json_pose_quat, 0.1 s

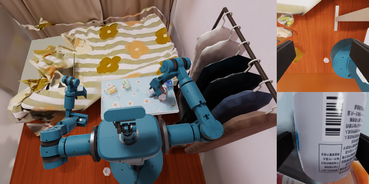R 505 -217 33, 12 25 -96, 89 40 22, 72. L 474 410 130, 4 -1 -100, 0 -100 1, 72. Camera -165 -43 1324, 47 -3 -88, -10 -99 -2
{"right": {"position": [0.505, -0.217, 0.033], "rotation": [0.017, -0.531, -0.836, -0.141], "gripper": 0.072}, "left": {"position": [0.474, 0.410, 0.130], "rotation": [0.004, 1.000, 0.000, 0.018], "gripper": 0.072}}

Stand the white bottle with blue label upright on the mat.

{"right": {"position": [0.505, -0.214, 0.030], "rotation": [0.016, -0.530, -0.836, -0.142], "gripper": 0.067}, "left": {"position": [0.474, 0.410, 0.129]}}
